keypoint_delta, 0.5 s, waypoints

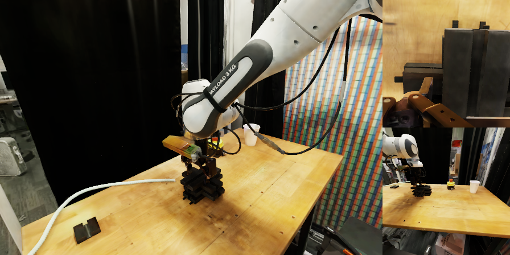R 9 407 569, 0 100 0, -70 0 72, 78. Camera 477, -1 35 94, 100 4 0

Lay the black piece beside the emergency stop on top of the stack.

R499411500504501497498501504
